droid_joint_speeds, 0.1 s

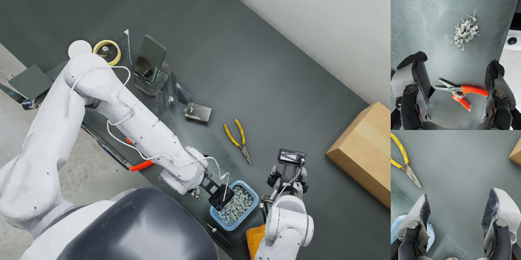R joints -75 -74 74 -113 -73 -9 73, 465 -136 164, 60 29 -75, 50 -86 7, 68. L joints 10 -62 15 -114 27 2 -68, 265 45 108, 4 -10 -99, -100 -2 -4, 68. Camera 195 -22 1308, 15 14 -98, 67 -74 0

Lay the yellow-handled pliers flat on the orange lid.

[0.67, -0.30, -0.56, 0.92, 0.11, -0.47, 0.24, 0.43, 0.02, 1.22, 0.00, -0.69, 0.03, 0.31, 0.26, 0.42]
